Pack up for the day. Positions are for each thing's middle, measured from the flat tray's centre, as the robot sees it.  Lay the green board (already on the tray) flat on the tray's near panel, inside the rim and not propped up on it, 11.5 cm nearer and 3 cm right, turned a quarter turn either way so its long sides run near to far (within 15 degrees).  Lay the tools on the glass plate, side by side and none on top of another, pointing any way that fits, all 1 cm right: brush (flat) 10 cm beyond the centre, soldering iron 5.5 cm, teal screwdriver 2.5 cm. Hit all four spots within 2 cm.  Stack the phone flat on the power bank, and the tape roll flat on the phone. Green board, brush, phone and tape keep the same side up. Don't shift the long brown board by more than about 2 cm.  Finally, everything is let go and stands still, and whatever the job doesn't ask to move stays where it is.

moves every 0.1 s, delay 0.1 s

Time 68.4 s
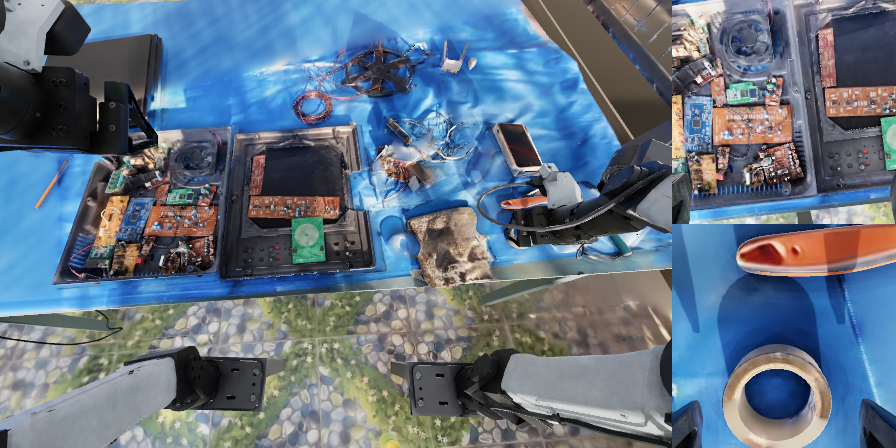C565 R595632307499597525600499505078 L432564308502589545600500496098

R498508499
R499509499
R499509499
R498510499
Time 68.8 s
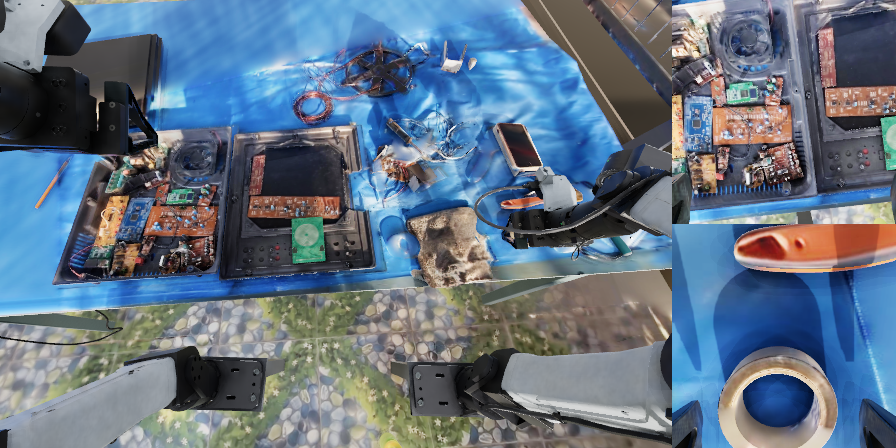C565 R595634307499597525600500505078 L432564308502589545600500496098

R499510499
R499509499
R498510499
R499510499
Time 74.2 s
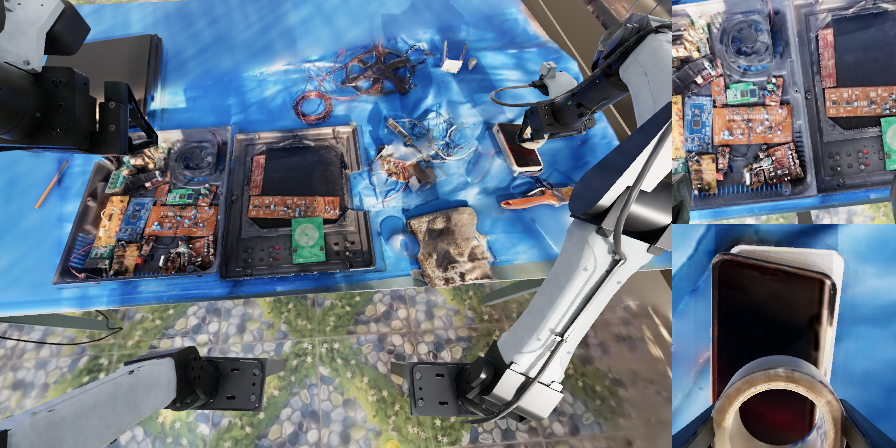C565 R607624361498597525599498514054 L432564308502589545600500496098

R496499503
R498499502
hold
hold
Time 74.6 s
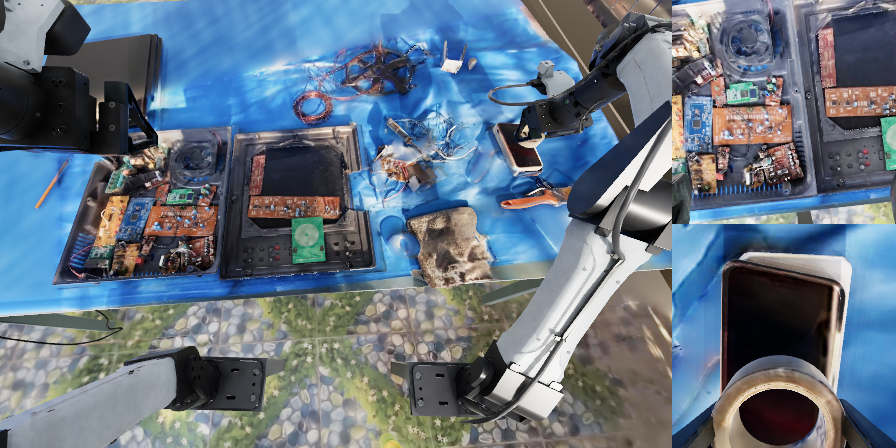C565 R606624361497597526599499514054 L432564308502589545600500496098

R499502500
R499505500
R498508497
R498505498499500501490
R498502498
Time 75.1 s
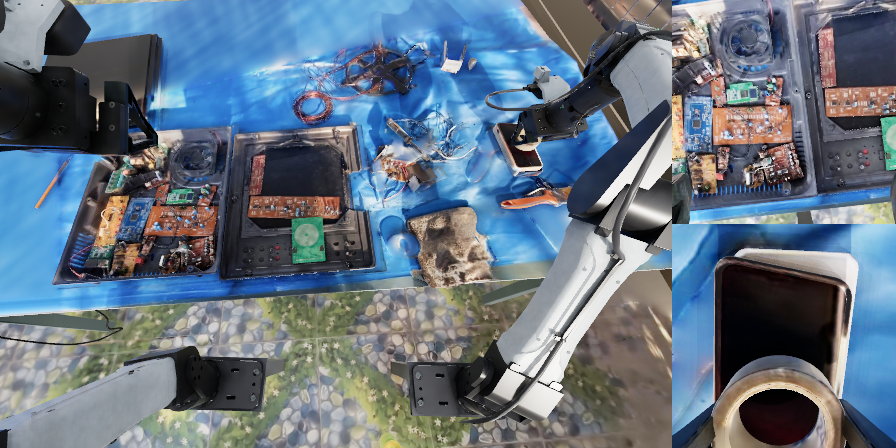C565 R606627361497597525599500514054 L432564308502589545600500496098

R498502499
R498505498
R497505497499500500490
R498503497
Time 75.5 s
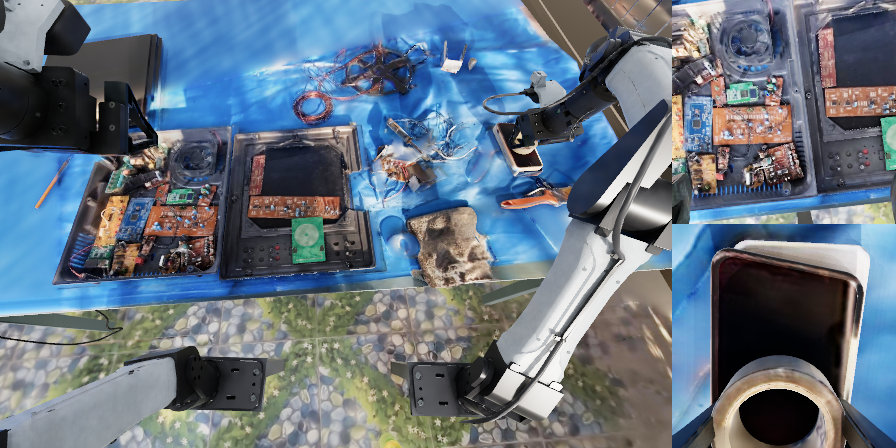C565 R606629361496597525599500514054 L432564308502589545600500496098

R500500500500500500490
hold
hold
hold
R500500500500500500526
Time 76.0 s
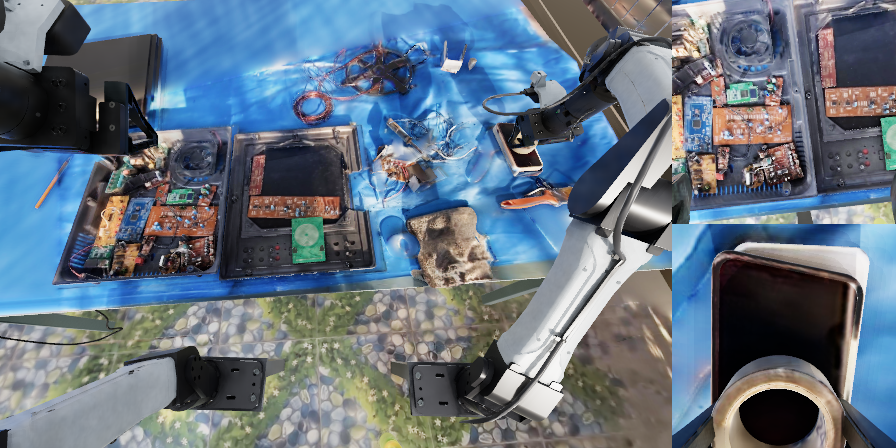C565 R606629361496597525599500514054 L432564308502589545600500496098

R500499500500500500526
R501492503501500499522
R502484505503500499500
R503472506504500498500
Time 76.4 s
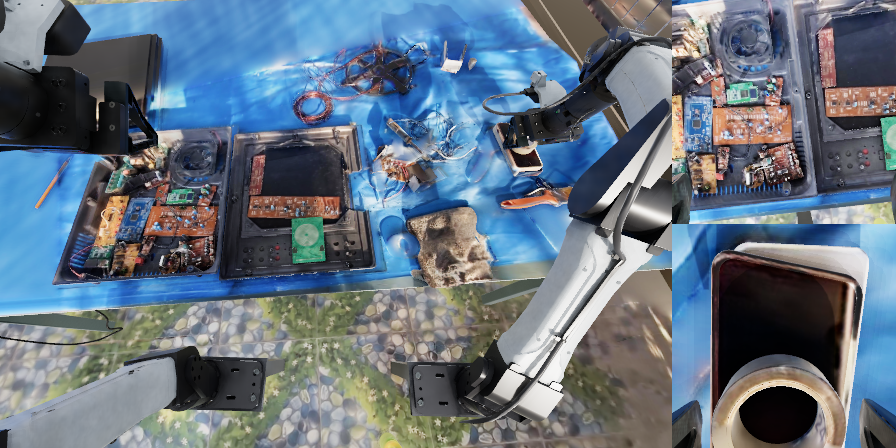C565 R606629361496597525599500514079 L432564308502589545600500496098

R503463506505500498500
R502450498504508496500
R501440490504516495500
R498441478505530495500
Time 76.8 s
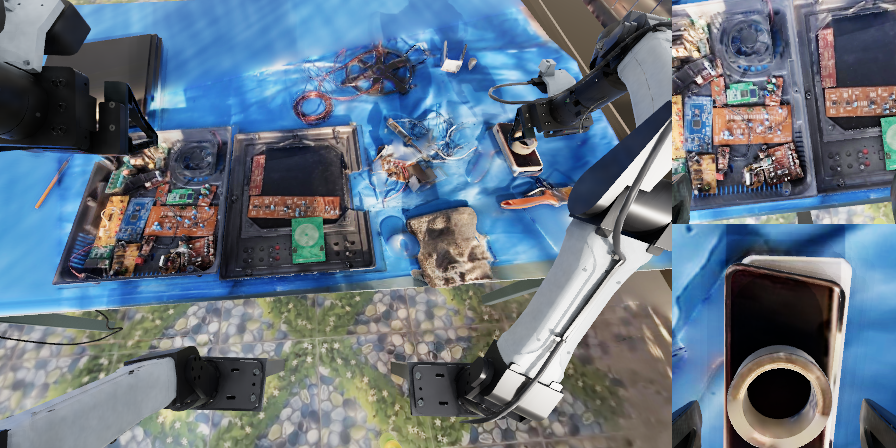C565 R605623361497597525599501511079 L432564308502589545600500496098

R498441472509541493500
R498460463508550495500
R500480459506554497500
R501496457504557498463
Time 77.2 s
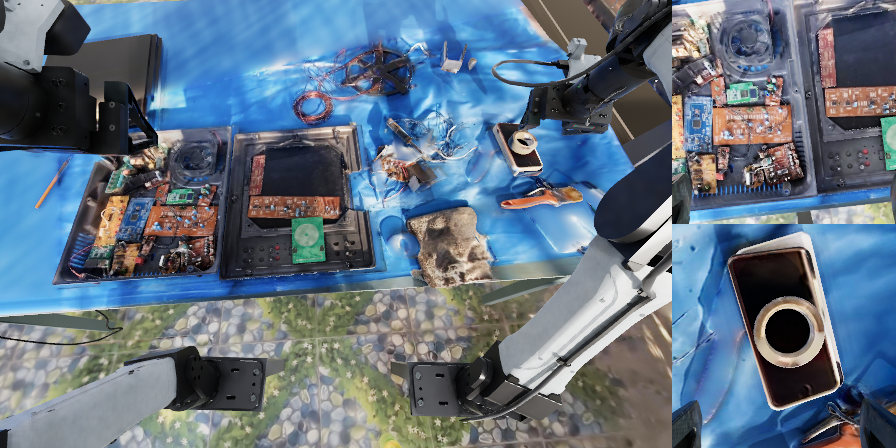C565 R602609352510595530597498475079 L432564308502589545600500496098

R502499457503558498463
R503495459505558496482
R505491461507557493500
R506495464507553491500
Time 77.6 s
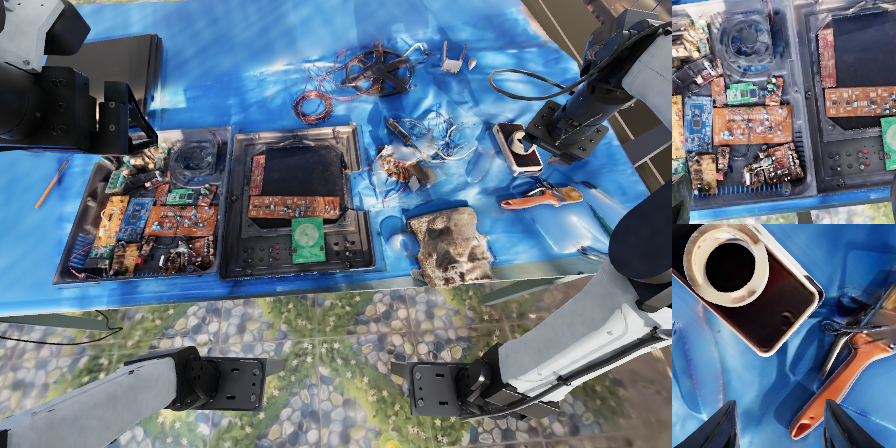C565 R599613339523595520570498429043 L432564308502589545600500496098

R506501466507550490500
R507514471506542490500
R508523475506536490500
R508524483505524491500
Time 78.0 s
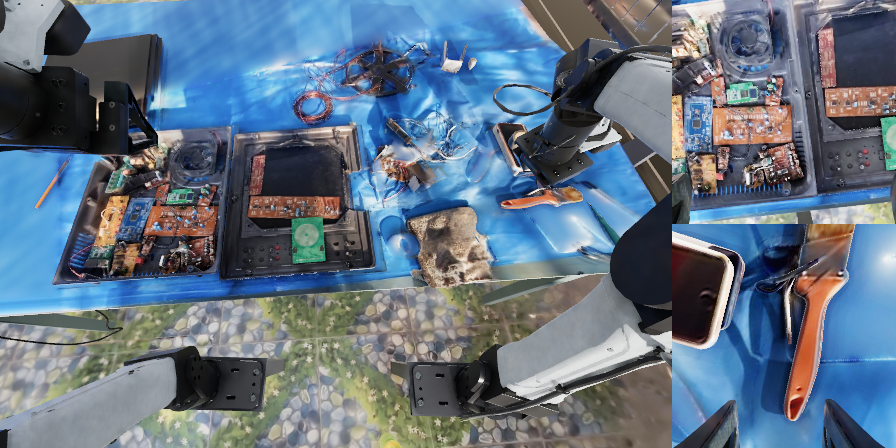C565 R598619329534594509532498405043 L432564308502589545600500496098

R508523488503515493500
R507518493502508495500
R506517493500505497500
R505512493498503497500
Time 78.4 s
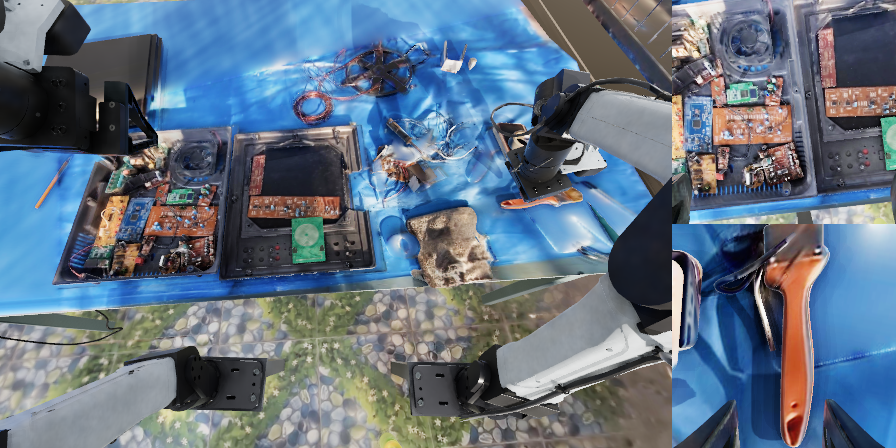C565 R598627327538592509517503402043 L432564308502589545600500496098

R505508493497502497500
R506504494498502497500
R506503494498501497500
R506503494498501497500
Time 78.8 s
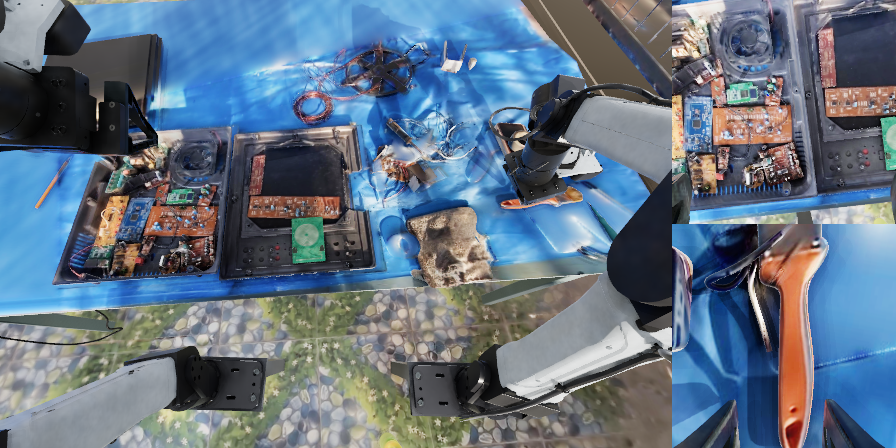C565 R598629327538592509516502401043 L432564308502589545600500496098

R506503494498501497500
R506502494498501497500
R506502494498501497500
R506502494498501497500
R506502494498501497500
R506502494498501497500
R506502494498501497500
R506501495498501497500
R505500497499501497500
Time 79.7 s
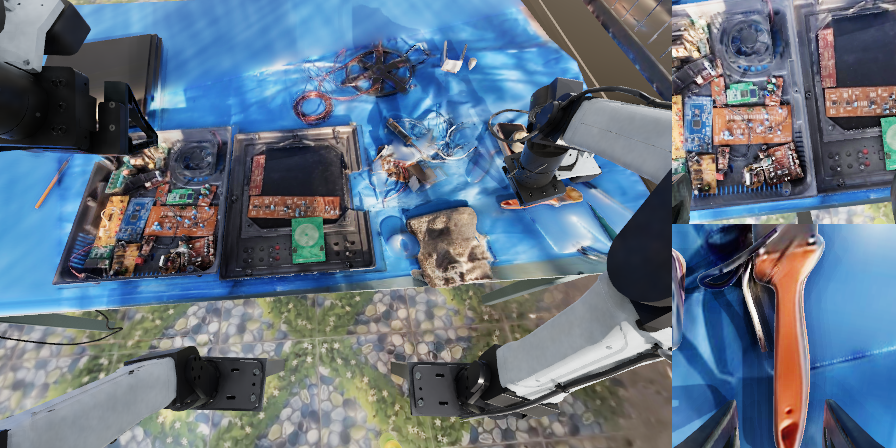C565 R598629326538592508516502401043 L432564308502589545600500496098

R504499498
R503500498
R503500498
R502499499
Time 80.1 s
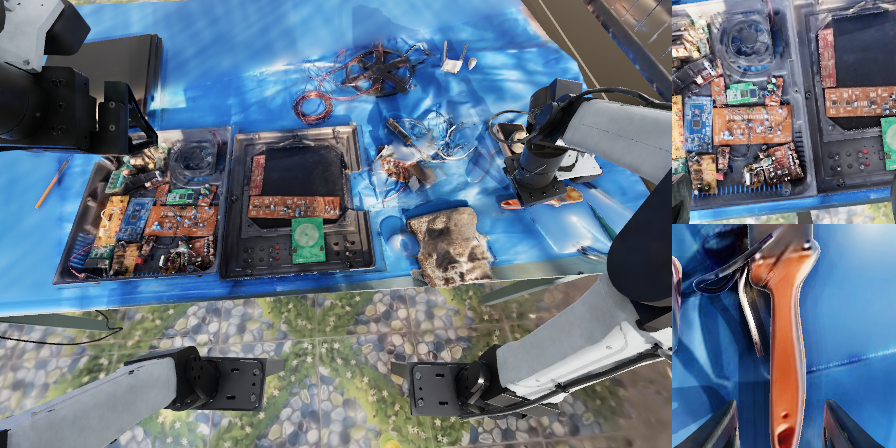C565 R599630326540592507516501401043 L432564308502589545600500496098

R502499499
R503499499
R503499499
R503499499
R502499499
R502499499
R502499499
R503502498
R504504498499500500500
R505507497
R505507497
R505509495498499501500
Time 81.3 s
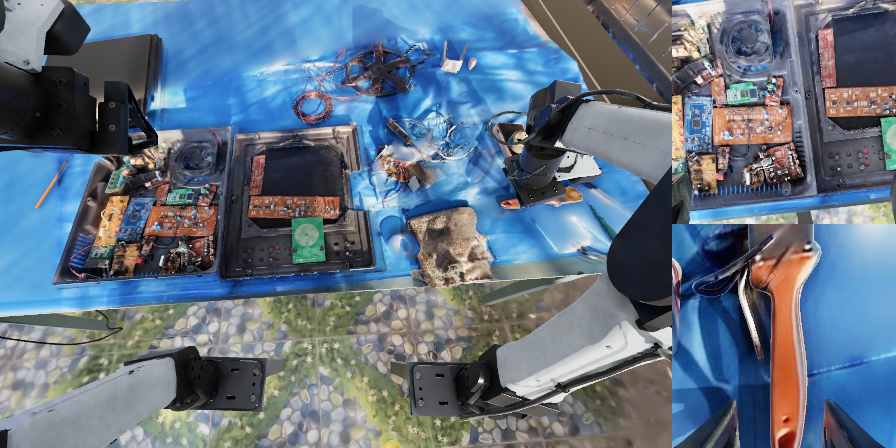C565 R599630326540591508516501401043 L432564308502589545600500496098

R504510494497499501500
R504511494497499501500
R503511495497498501500
R503510496
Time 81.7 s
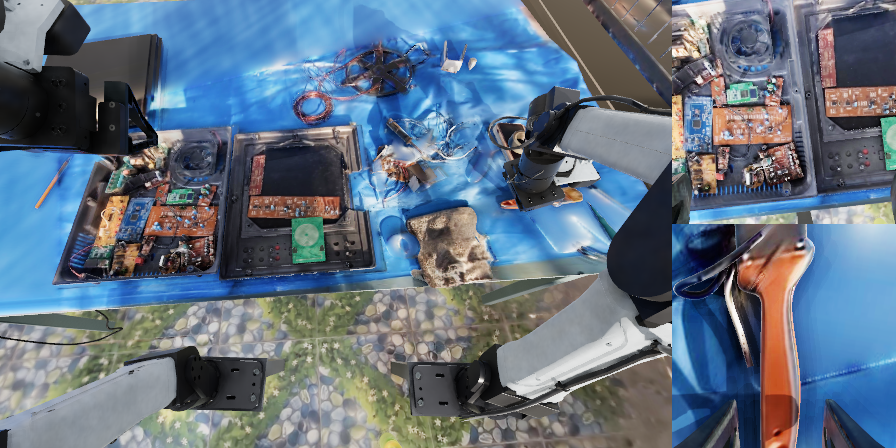C565 R600633325540591506515500401043 L432564308502589545600500496098

R503510496
R502511497
R501512496
R501512497
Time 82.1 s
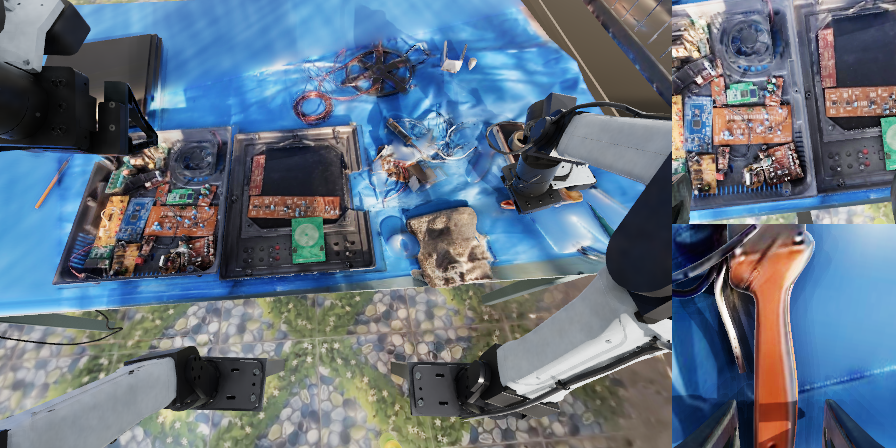C565 R600635325540591506516500401043 L432564308502589545600500496098

R501510497
R501510498
R500500500500500500500
R500500500
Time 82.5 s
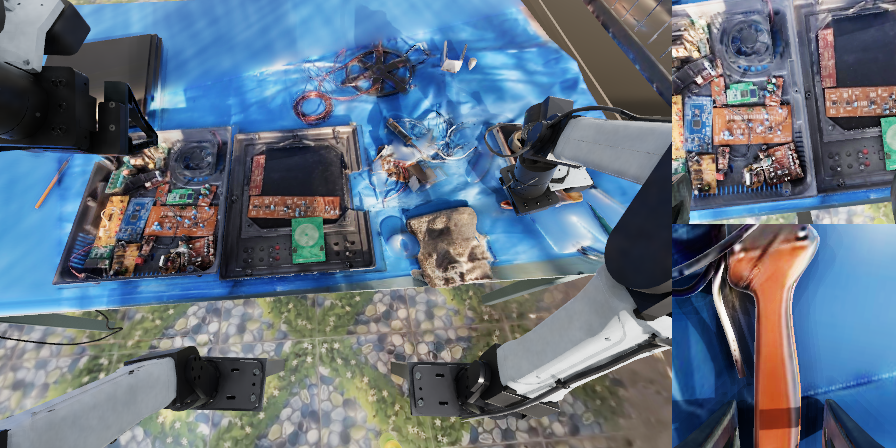C565 R601637325540591507516501401043 L432564308502589545600500496098

hold
hold
R500500500500500500460
R500500500500500500460
R500500500500500500481
